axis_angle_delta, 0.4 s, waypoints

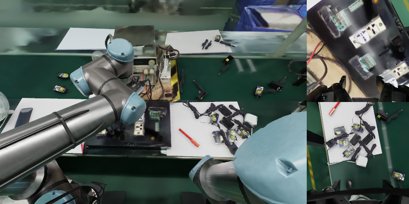R 391 -558 309, 0 0 -100, 98 -17 0, 88. L 444 147 187, 10 16 -98, -82 57 1, 67. Camera 73 -3 755, 53 1 -85, 2 -100 0

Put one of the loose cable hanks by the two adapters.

right position: 0.0 0.0 0.0; rotation: -0.66 -0.41 0.63 0.1
left position: 0.1 -17.2 0.1; rotation: -0.13 0.00 -0.99 9.0; gripper: 6.6
